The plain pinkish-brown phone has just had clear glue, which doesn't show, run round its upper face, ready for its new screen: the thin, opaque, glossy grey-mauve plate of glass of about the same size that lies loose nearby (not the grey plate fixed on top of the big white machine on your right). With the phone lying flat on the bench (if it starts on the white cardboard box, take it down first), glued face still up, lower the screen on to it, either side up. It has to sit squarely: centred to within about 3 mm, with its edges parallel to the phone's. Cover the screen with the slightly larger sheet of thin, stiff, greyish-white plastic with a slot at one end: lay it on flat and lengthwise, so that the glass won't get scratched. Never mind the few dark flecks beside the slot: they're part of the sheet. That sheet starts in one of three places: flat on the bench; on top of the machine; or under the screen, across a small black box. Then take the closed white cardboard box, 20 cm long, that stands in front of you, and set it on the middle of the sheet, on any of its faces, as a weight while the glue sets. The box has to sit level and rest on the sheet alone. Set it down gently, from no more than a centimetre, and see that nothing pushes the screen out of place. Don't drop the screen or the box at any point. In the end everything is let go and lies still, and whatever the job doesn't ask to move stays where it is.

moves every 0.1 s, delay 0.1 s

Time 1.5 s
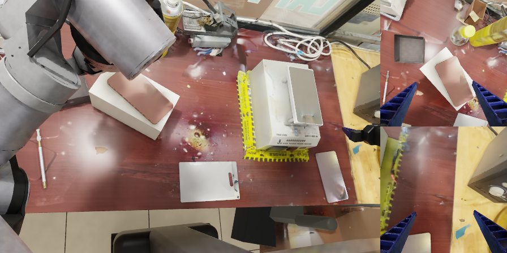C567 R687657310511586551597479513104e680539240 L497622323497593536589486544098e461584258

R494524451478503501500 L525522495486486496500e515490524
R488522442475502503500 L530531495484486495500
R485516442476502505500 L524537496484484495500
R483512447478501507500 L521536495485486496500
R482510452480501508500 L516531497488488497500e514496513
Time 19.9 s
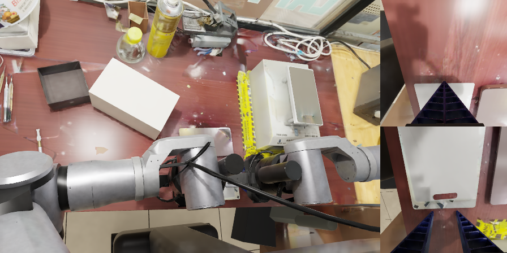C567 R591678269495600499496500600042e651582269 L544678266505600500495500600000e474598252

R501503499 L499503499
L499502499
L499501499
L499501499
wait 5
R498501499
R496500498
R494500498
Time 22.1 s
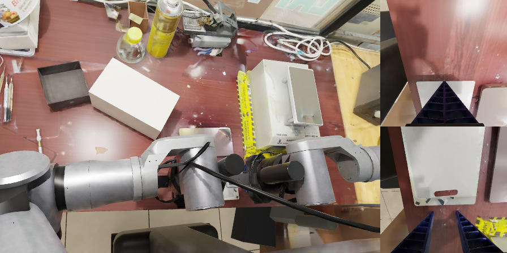C567 R592675268495600499495501600041e651581270 L543676266505600499495501600000e473598253

R501498501 L500497502
hold
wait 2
R498499501
R495499500501500500500 L500499501501501500500
R495499500
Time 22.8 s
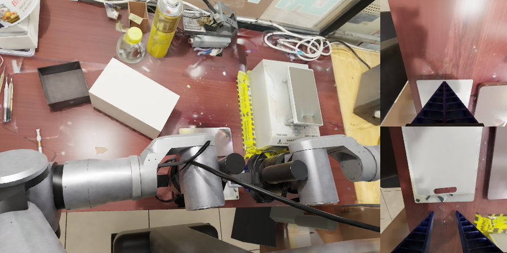C567 R592675269495600500496500600041e652581270 L543675266505600500495500600000e473597253

R497500499
hold
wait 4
R499506500 L500505500
R498511500 L500511500
R499509498 L499510499
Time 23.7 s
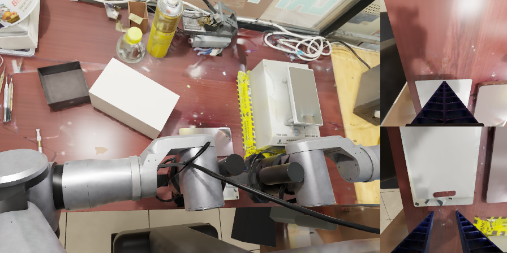C567 R591677269495600500496499600041e651582270 L542677267505600501496499600000e473597253

R501505498 L500506498
R501503499 L500503498
R501503499 L500503498
R500502499 L500502498
L500502499
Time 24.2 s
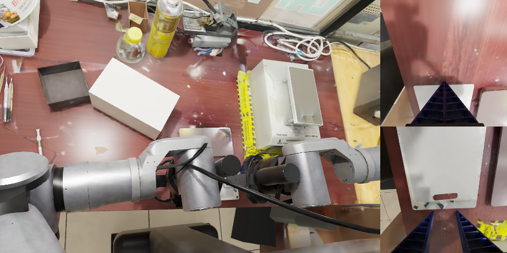C567 R591678268495600500496499600041e650583269 L542678266505600501496499600000e473598252

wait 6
R498501499
R495501499
R493500498
R493500499
R493500499 L501501499
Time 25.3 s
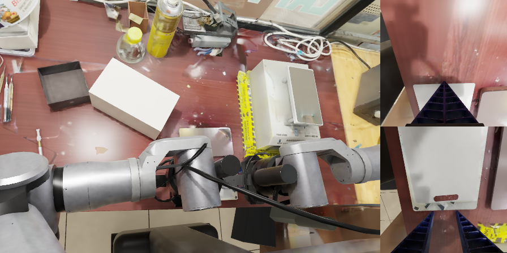C567 R589678268496600500495500600041e648584270 L542678266505600501496499600000e473598252

R493500500
R494500500 L502500499
R495500500 L503500499
R496500500 L503499500
R496500500 L504499500
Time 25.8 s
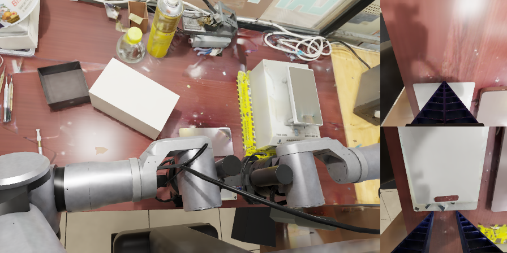C567 R589678268497600500495500600041e647584270 L542678266505600501496499600000e473598252

R496499500 L505499500
R496499501 L506498500
R497495501 L506493500
R497489501 L506488500
R497485501 L506485501
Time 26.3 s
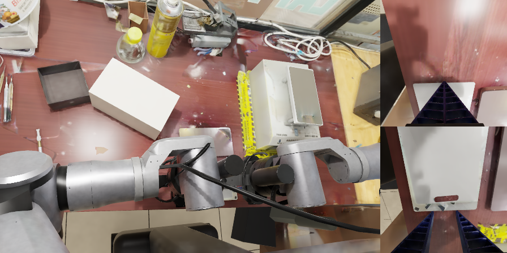C567 R589676268497600500496500600041e648584270 L542677266504600500496500600000e474598253

R496485501 L504484501
R495491501 L504490501
R496496501 L505495501
R496498501 L505498500
R496498501 L505498500
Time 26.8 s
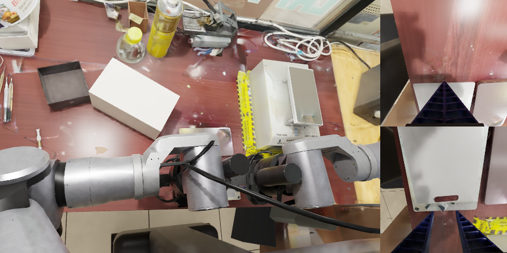C567 R589673268497600500496500600041e649581271 L542673266504600500495500600000e472596254

R497499501 L505498500
R497499501 L505498500
R497499501 L504498500
R496499500 L504498500
R497499500 L504498500
R497499500 L504498500
R496496504500499503500 L503496504500500497500
R495493508499499505500 L502493508500500495500
R492490521499499509500 L500490520501499492500
R491489531499499511500 L500488528501499490500
R492494543500499511500 L500493540502498489500
R492499550500498511500 L501499547502497489500
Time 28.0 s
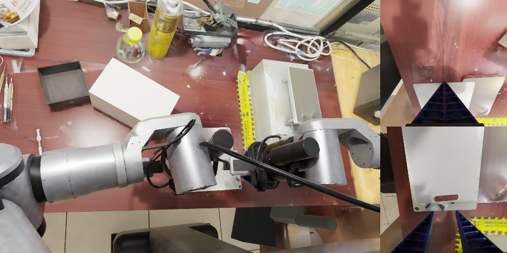C567 R588670280483599497493501600041e654575272 L542670277517599500495501600000e468593254

R493502547500499508500 L502502544502497492500e503501502
R494504541501500506500 L503503538501497495500e509504504
R495504526500499503500 L505504523500497497500
R494501516 L504502515
R494500507e498504499 L504500506
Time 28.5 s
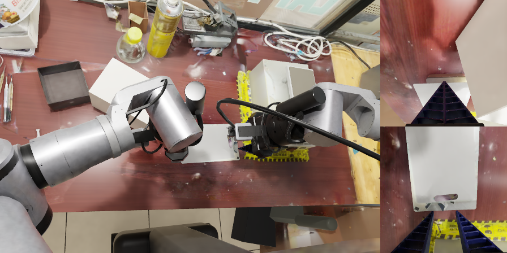C567 R588671297476597497491501600041e654571274 L542672293524597503491500600000e468592256

R495499502e500504498 L505498502
R495499498 L505498499
R495499499 L505498499
R495499499 L505498500
R495499499 L505498500
R495499499 L505498499
R495499498 L505498499
R495502498 L505502499
R495505497 L505505499500501498500
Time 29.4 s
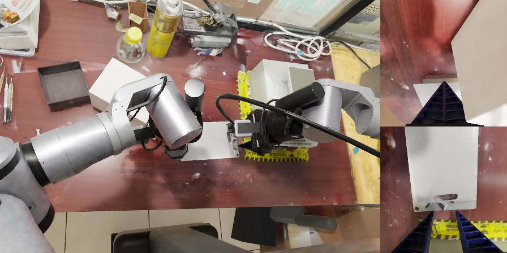C567 R588672298476597498491500600041e654573273 L542672294524597503491499600000e469592256

R495507496500500502500 L505507498
R495507496501501502500 L505508497500501498500
R495504497 L505505498
R500500500500500500500 L500500500500500500500
R500500500 L500500500
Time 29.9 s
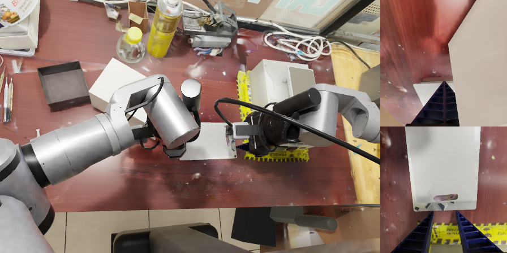C567 R588674298476597499492499600041e654574273 L541673295524597504492498600000e469592256

L502498500
L502497499
L501497500
L501499500
hold
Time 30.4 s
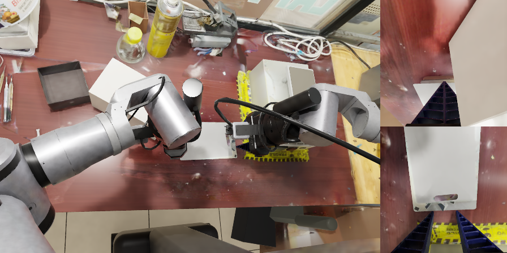C567 R588674298476597499492499600041e654574273 L542672295524597503491499600000e470592257

R499500499 L501500499500501503500
R498500498 L502501498499500506500
R498500498 L503503498499500508500
R497500498 L504504497499500510500
R497500498500499501500 L504503497499500509500
R496499498 L505502498499501507500
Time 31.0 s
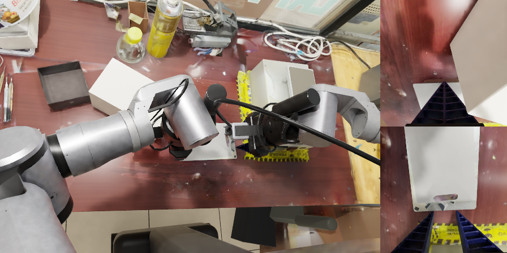C567 R588674297476597499492499600041e654574273 L542674294509600503491498600000e475593260

R496499499 L504501499499500503500
R496499499 L504500499
R496499499 L504500499
R496499499 L504500500
R496499499 L504499500
R497499499 L504499499
R497499499 L504499499
R496499500 L504499499
R499500499 L500498499
R502500499 L495497499
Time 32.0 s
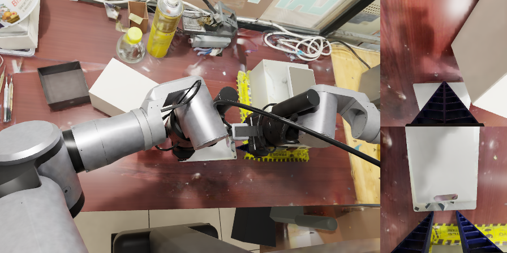C567 R587675297476597499492499600041e654574273 L541674294505600502491498600000e477592262

R505494500 L492484500500502499500
R508488501 L490472502
R492485504500505500504 L484456509502505499500
R475484505500509501500 L481446512503508498500
R461482505500510502509 L471447520504509497500e472475499
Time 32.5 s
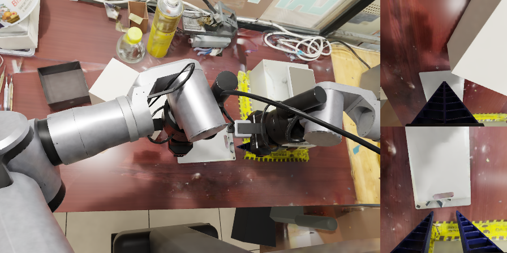C567 R582669298473596500499499600044e652573274 L536657295509600502499498600000e469585263

R460482507501511502508 L465453524504510496500e471474495
R457482508501511503511 L453470529504510496500
R458483507500512503507 L448483534505512496500
R458483508501513502510 L442495535504510496500
R458482508501512502508e467512507 L442500535504510496500
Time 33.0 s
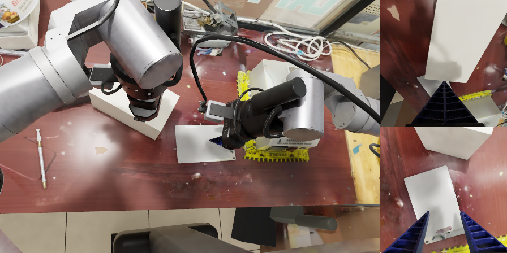C567 R559659301469595507522500597060e639577280 L515642312520598507524488596000e456574261

R458482507501512503511e466511505 L441505534503510496500
R459483508500513503507 L442508534503511495500
R466486507500510502508 L446513531503508496500e509503509
R472488507501509501505 L453518528502506497500
R483494505501506500500 L469517517500504498500
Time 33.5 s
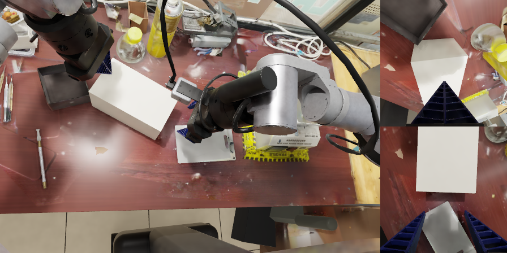C567 R538651304465593514541501591074e624581284 L490647329530595508544479588000e455572261

R490496504501503500500 L479511510500500499500
R499499505 L491506503
R502500503 L496502500
R504501503
R504502502 L498501499
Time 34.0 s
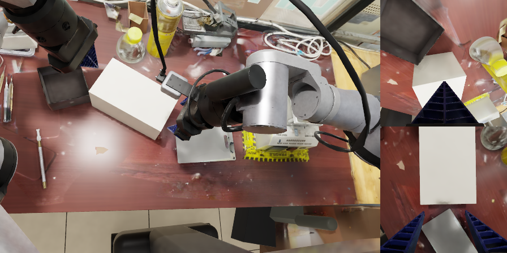C567 R534649305465592516543501590074e619581284 L485650332531595508544478587000e459572265

R504502502 L498501499
R504501502 L498501499
R503501502
R502501501
R502501501
hold
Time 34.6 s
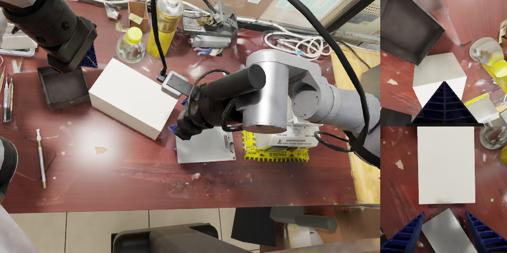C567 R535650306466593516544500590074e619581284 L485650332531595508543479588000e460572265

hold
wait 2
R500507501 L500506499
R499513502 L501513498
R498520501 L501521497499500501500
R497524501499500499500 L501526496
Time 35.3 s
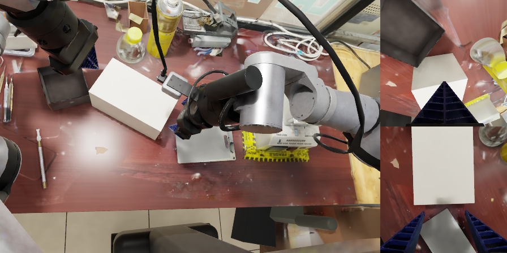C567 R535654307466593517544500590074e619582284 L485654332531595508544479587000e460574265

R496517502 L503518496
R493508503 L505510495
R490500503 L508504496
R490497503 L510502496
R489494503 L510501496
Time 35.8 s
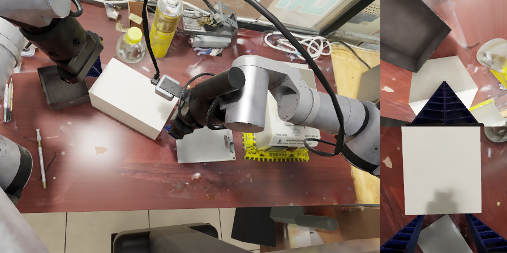C567 R534660308468594515545501590074e615584283 L487659331530595508543479588000e462576264

R487492503 L514501494
R485490504 L516500494
R484488505502500503500 L517499494498502498500
R484480505502500504500 L516492494498502497500
R484473506502499505500 L516484494498502497500
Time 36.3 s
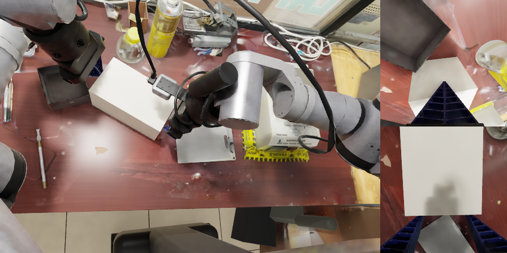C567 R534659307472595514545500589074e613582284 L488658331527596509542480588000e460576263

R483470507502499505500 L515481495498502497500
R484471507503499505500 L516482496499503496500
R485478506503499505500 L516489495499502496500
R485485505502500505500 L517496495498502497500
R485488505502500505500 L517499494498503497500
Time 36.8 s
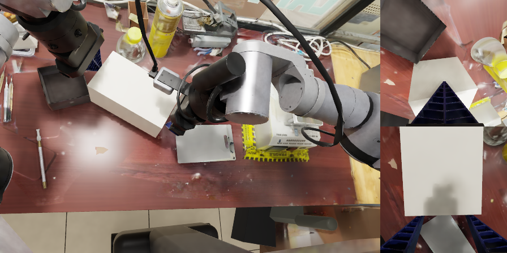C567 R534653308472595514545500589074e613580285 L487651331527596509542480588000e458574263

R485488505502499505500 L516500494498502496500
R485488505502499505500 L516501494498502496500
R485488505502499505500 L516501494498502497500
R485489505502499505500 L516501494499502497500
R485489505502499505500 L516501494499503497500
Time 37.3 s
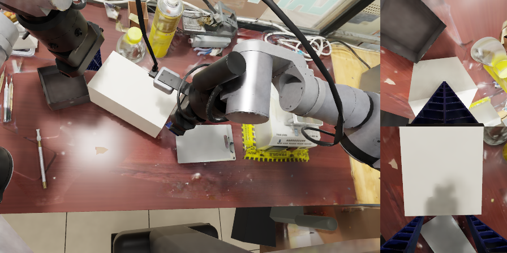C567 R534652308472595514545501589074e613580285 L487651331527596509542480588000e458573263

R484488505502499505500 L516500494498503496500
R484488505502500505500 L516500495498502496500
R485489505503500505500 L516500495498502497500
R485489505503499505500 L516500495498502497500
R485489506502499505500 L517501494498502496500
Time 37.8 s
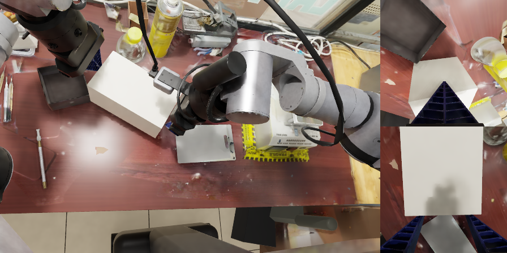C567 R533652308471595514545501589074e613580285 L487651331527596509543480588000e458573263

R485490505502499504500 L517501494498502496500
R485489505502499505500 L517501494499502497500
R485489505502499505500 L517501494499502497500
R485489505502499505500 L517500494498503496500
R484489505502500505500 L516500494498502496500
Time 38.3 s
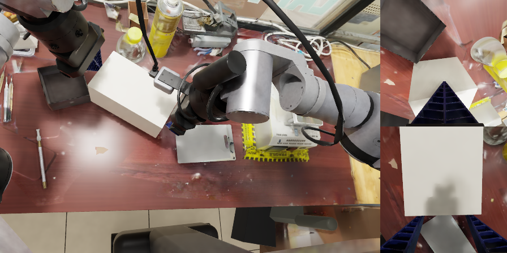C567 R534652308472595513545501589074e613580285 L487651331527596509543480588000e458574263

R484489505502500505500 L516500494498502496500
R484489505503499505500 L516500495498502497500
R484489505503499505500 L516500494498502497500
R484489505502499505500 L516501494498502497500
R485489505502499505500 L516501494498502496500
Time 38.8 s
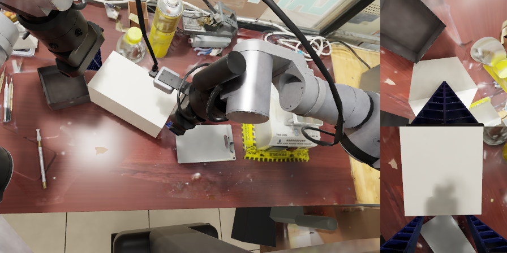C567 R534652308472595514545500589074e613580285 L487651331527596509542480588000e458573263

R485489505502500505500 L516501494499503496500
R488487503502499505500 L520499492499502497500
R492486502502498505500 L524497490498501497500
R503483500502497505500 L533494484498500496500
R511480497502495505500 L540491479498499496500
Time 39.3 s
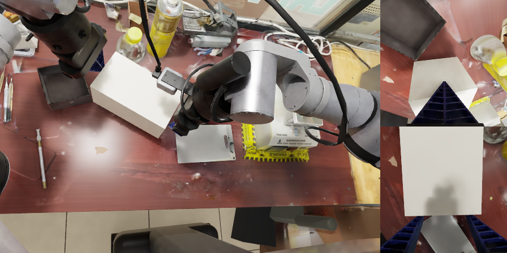C567 R538651307472595513543501590074e618579285 L491650329527596510539480590000e457574261

R517480495502494505500 L547491476499499497500
R520481494502495506500 L550491474499499497500
R522483493502494506500 L552493472499500496500
R521485493502494505500 L552494472499499496500
R520487493502495505500 L551496472499498497500
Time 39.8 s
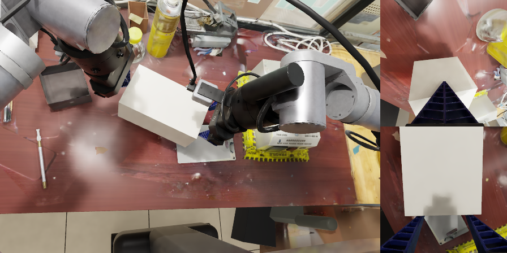C567 R556647301471595510535501594074e637576282 L508646319526596512531480593000e454576257

R521489492502494506500 L552498472499499497500
R522492492502494506500 L554500471499500496500e511519498
R522494491502494505500 L553501471499499496500e514521498
R521496492501494505500 L553502472500498496500
R520498492501494505500 L553503473500499496500
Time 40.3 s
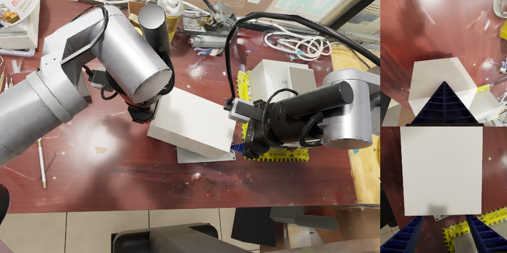C567 R576648294469595507526501597074e655572273 L526647308524596515522480595000e458583255

R517501492502495505500e527494478 L550505474499499495500
R513501493502495506500e523495479 L547505476499499495500
R503499496501496506500 L537502481499501496500
R495496498501498505500 L529500485500502496500
R487493502502498506500 L522497491500502496500
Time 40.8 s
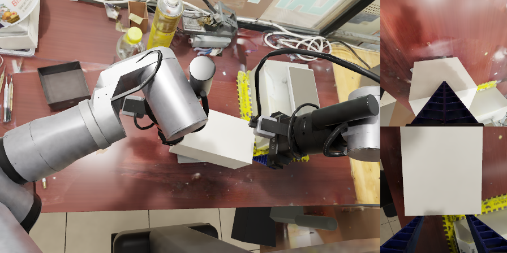C567 R589652290469595505520502598074e665568264 L538651301522596516517480596000e464589256

R485492503502498506500 L519496491499503495500
R483492503502499506500 L517495493500502495500
R482492504502499505500 L517495494500502495500
R482491504502499505500 L517495494500502495500
R482491504502499505500 L517495494500502495500
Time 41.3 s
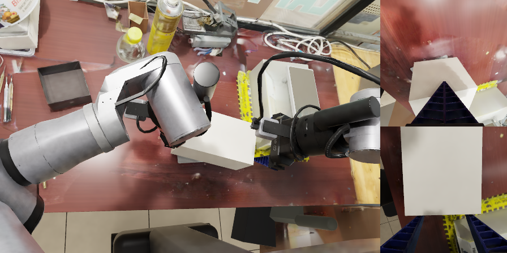C567 R589652289469595505520502598074e666567263 L538652300522596516517480597000e464589256

R483491504502499505500 L517495494500503495500
R483491504502499505500 L517495494500503495500
R484495504503499505500 L516498495501502496500
R485499504504499505500 L515500495502502497500
R486501501502499505500 L513502494501502497500
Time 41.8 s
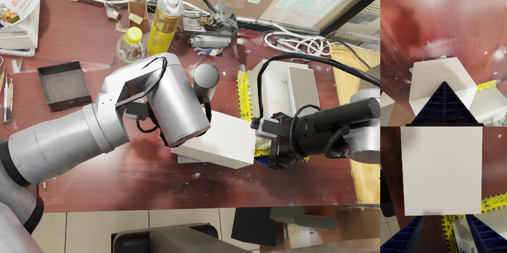C567 R589653290469595507520499598074e666568263 L538652301522596518517478596000e464590255

R488500500501499504500 L512503494500502497500
R489499502501500503500 L511502495500502497500
R489499501501500503500 L509501496499501497500
R490499501 L509501496
R491499501 L508501496
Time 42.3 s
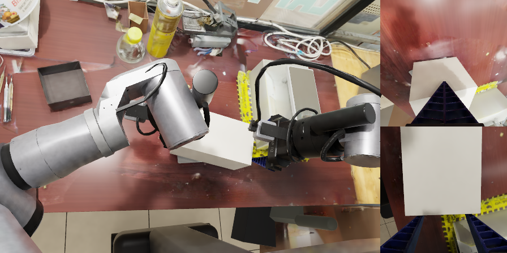C567 R589655289469595507520499598074e666569262 L538654300522596518518478596000e464590254

R492499501500499502500 L507500497500501498500
R494499501 L506500497
R496499501500500501500 L503500497500501499500
R497499500 L501501498500500500500
R499499500 L500500499
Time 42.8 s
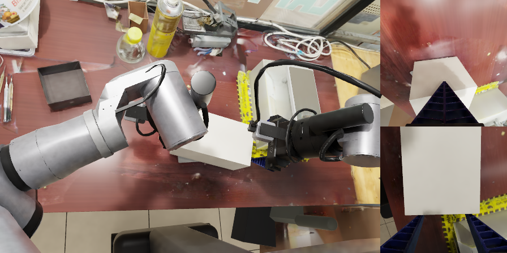C567 R589655289469595507520500598074e666569262 L538655300522596518518478596000e464590254

R500499499 L499500499
R502498499 L496500499
R504499499 L494499500
R508496500 L490496501500500500514
R511492501 L489493501500500500506
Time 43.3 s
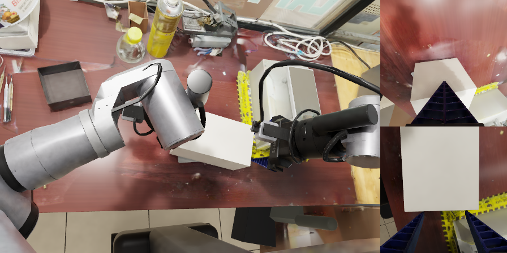C567 R592655289468594507520500598074e668566261 L536654300523596517518478596003e462589254

R512481514 L489483502500500500513
R512472526 L490473502500500500510
R509474529 L492475505501500500514
R506482521 L495482503501500500508e497497501
R503491509 L497491501e500501499
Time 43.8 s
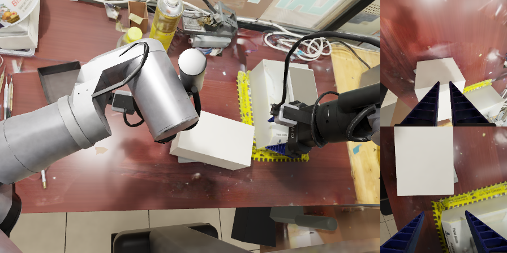C567 R597645297467594506520500598074e671558261 L531644301522596517518478596022e459585255

R501497504 L501497500
L501501498
hold
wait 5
R498499502499502499500
R496499504498505498500
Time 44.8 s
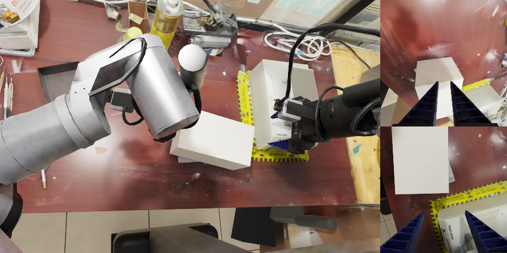C567 R598644299468595507521500598074e669558263 L532643301523596517518478596022e459585254

R491500509496512496500
R489500513493517495500
R485499517492521494500
R485499518491524493500
R483500516491524494500
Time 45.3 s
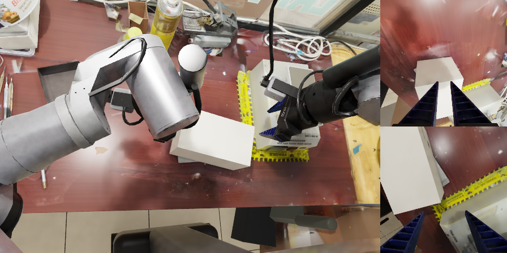C567 R592643305479598502553509585074e659564273 L532643301523596517518478596022e459585254

R485501516491524493500
R485502514491524493500
R485502513491525493500
R482505511491525493500
R478507512491524493500
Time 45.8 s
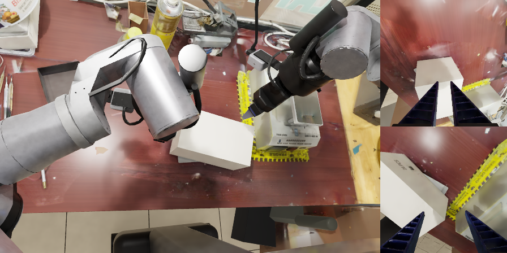C567 R583645312489599492586513549074e640568284 L532643301523596517518478596022e459585254

R477510508490524493500
R478511506490525493500
R480514502490525492500
R482515500490525492500
R485516498492521494500
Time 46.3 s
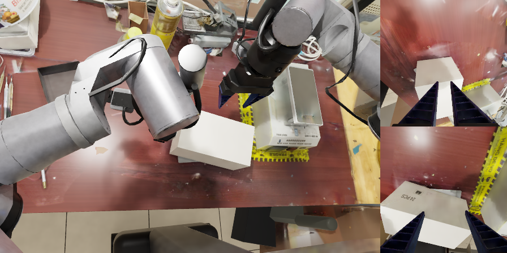C567 R571651315494597477600507504074e619571289 L532643301523596517518478596022e459585254

R489517497494518495500
R491524493495514496500
R493529490496510497500
R497524490497507498500
R500518493498505498500
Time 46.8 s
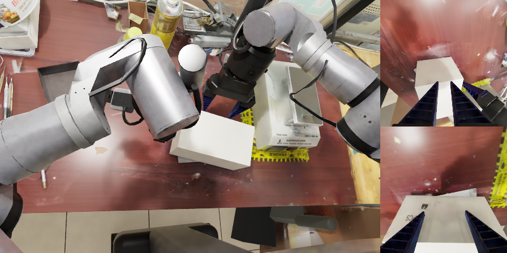C567 R567663311493595470598501482074e607575288 L532643301523596517518478596022e459585254

R501509497
R501503498
hold
hold
hold
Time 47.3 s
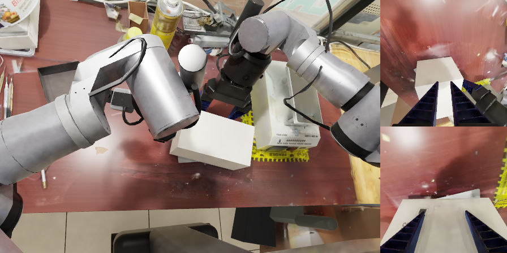C567 R567665310494595469598500479074e606576287 L532643301523596517518478596022e459585254

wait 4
R499501498
R499501495
R499500496
R499500498
R499500498
hold
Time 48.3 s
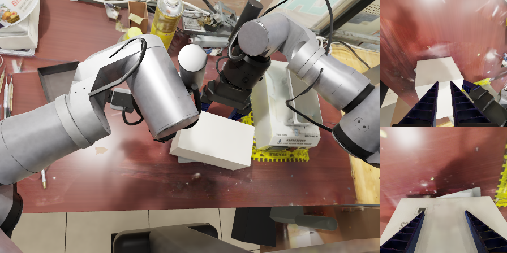C567 R566665309494595469598500479074e607577287 L532643301523596517518478596022e459585254

R500500498
hold
hold
hold
hold
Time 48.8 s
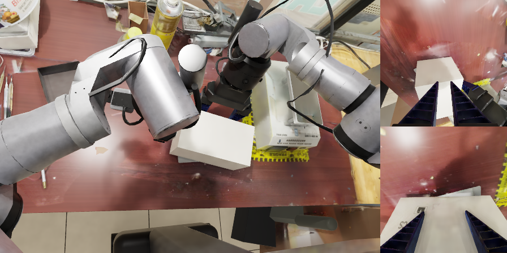C567 R566665308494595469598500479074e608577287 L532643301523596517518478596022e459585254

hold
R500500499
R500500498
R500500497
R499500497
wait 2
